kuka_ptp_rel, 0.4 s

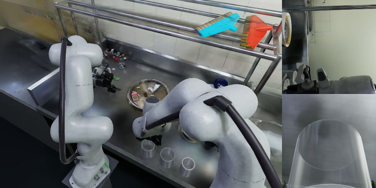R joints 53 18 5 -137 8 149 39, 236 99 33, -14 -4 -99, 20 -98 1, 84. L joints 32 35 16 -113 -63 61 67, 441 417 225, 16 -99 6, -1 6 100, 87. Camera -274 -129 984, 64 35 -69, 48 -88 0

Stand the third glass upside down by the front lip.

R: PTP_REL {A1 0.09, A2 -4.94, A3 0.01, A4 -0.92, A5 0.08, A6 -3.96, A7 0.41}
R: GRIP(87.6)
L: GRIP(87.6)
